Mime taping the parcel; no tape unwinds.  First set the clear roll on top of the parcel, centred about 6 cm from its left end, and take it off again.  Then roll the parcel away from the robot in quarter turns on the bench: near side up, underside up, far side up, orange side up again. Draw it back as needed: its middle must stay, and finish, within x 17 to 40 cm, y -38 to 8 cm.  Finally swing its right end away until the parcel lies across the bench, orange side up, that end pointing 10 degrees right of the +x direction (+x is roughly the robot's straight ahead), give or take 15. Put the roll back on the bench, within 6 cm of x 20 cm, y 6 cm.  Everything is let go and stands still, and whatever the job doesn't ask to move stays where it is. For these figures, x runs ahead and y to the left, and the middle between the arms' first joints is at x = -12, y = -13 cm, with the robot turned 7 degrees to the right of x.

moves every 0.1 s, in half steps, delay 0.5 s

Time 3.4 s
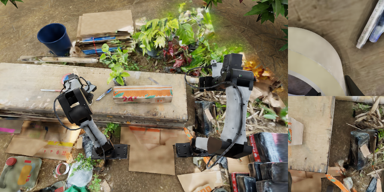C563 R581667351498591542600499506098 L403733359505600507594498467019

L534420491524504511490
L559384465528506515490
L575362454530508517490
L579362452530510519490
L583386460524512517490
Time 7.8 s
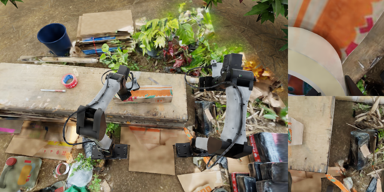C563 R581667351498591542600499506098 L468708358509598520554512417019

L500498500500500500531
L500498498500500500521
hold
hold
hold
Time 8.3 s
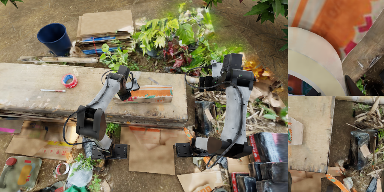C563 R581667351498591542600499506098 L468708357508598519554512416019

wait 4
L500502500498500502460
L500502500498500502460
L498502500498500500479
L498502502500500500491
L500502504500500500491
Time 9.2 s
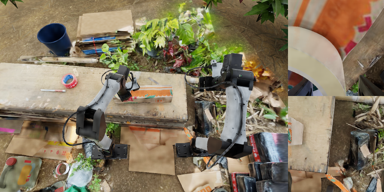C563 R581667351498591542600499506098 L468708357509598520554512417049

L502502504502500500491
L504486498508506498490
L504472494514510498490
L484446484524508495490
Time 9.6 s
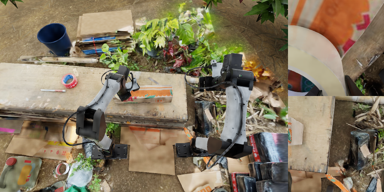C563 R581667351498591542600499506098 L468708357508598519554511417019

L464422479532504493490
L424432490532494493490
L388456507528482497490
L364488513518474502490
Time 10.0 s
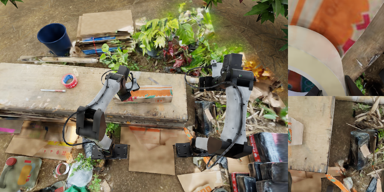C563 R581667351498591542600499506098 L468708356508598519553512416019

L362498517514474504490
L362492519516476504490
L359486523518476506490
L357490521518474508490
